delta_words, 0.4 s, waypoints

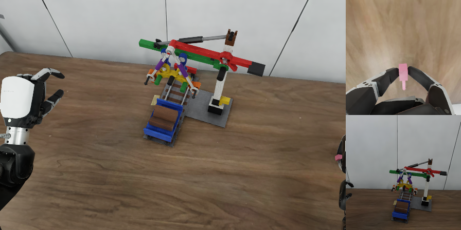R 456 712 240, 27 96 -1, 20 -5 98, 11, tips -7 140 175, -4 171 170, -12 129 110, -34 125 105, -51 127 109. L -299 584 400, 53 58 61, 17 -78 60, 29, tips 53 131 170, 49 181 163, 41 132 105, 62 128 97, 78 128 96. Camera 759, -1 88 47, 100 1 0

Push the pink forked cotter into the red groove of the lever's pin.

R right 2 up 3 near 1 tipleft 1 close 11t500500500 L right 1 tipaway 0 open 5t500500500i500500500
